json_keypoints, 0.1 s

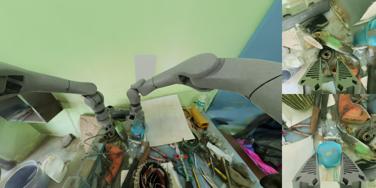R 515 58 127, 7 -5 -100, 25 97 -3, 98. L 488 283 102, 10 -3 -99, -39 -92 -1, 64. Base. Camera 51 25 703, 86 1 -51, 1 -100 -1
{"right": {"points": [506.1, 63.9, 246.2, 499.9, 1.2, 128.3, 529.5, 114.9, 124.9]}, "left": {"points": [475.3, 287.0, 221.7, 471.5, 244.5, 102.0, 504.3, 321.5, 102.8]}, "base": [0.0, 0.0, 0.000]}

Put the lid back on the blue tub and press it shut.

{"right": {"points": [506.8, 65.0, 249.0, 502.9, 13.8, 130.6, 527.1, 105.5, 128.1]}, "left": {"points": [452.4, 276.8, 233.1, 453.2, 227.5, 114.3, 489.4, 312.8, 115.3]}}
